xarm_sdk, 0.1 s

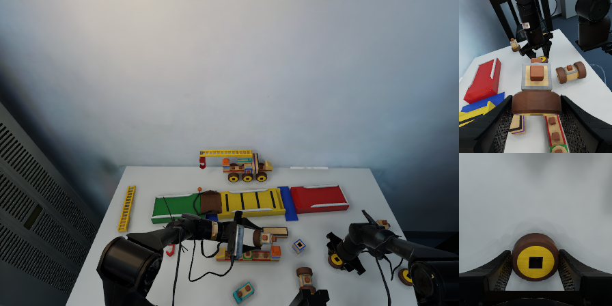R 197 -286 20, 3 1 -100, 87 49 3, 51. L 210 6 157, 2 -93 -37, -95 10 -30, 51. Camera -112 80 872, 70 2 -72, 1 -100 -1
right.set_servo_cartesian([197.4, -285.9, 19.8, 178.2, 0.5, 119.5])
right.set_gripper_position(435)
left.set_servo_cartesian([209.8, 6.2, 157.2, -140.5, -61.7, -132.1])
left.set_gripper_position(437)

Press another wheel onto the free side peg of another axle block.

right.set_servo_cartesian([192.8, -289.8, 34.0, 179.4, 0.7, 120.3])
right.set_gripper_position(76)
left.set_servo_cartesian([187.8, 34.1, 168.5, -132.6, -56.3, -136.4])
left.set_gripper_position(92)
